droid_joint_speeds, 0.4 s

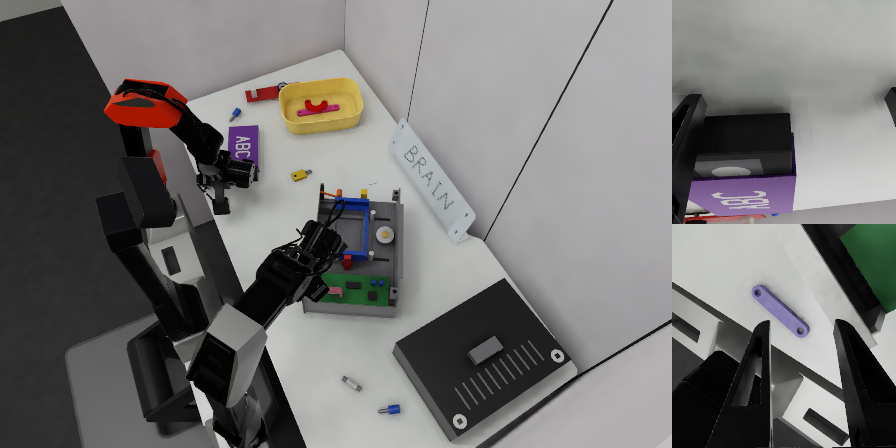R joints 30 96 -84 54 18 19, 241 -135 188, 17 52 -84, 36 -83 -44, 30. L joints -33 100 -40 34 22 76, 192 278 16, 10 29 -95, -92 38 2, 96. Camera 107 -571 1157, 23 45 -86, 90 -45 0

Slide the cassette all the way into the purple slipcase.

[-0.43, 0.20, -0.42, 0.33, 0.12, 0.17, 0.71, 0.14, -0.05, 0.04, -0.06, 0.01, 0.14, 0.07]
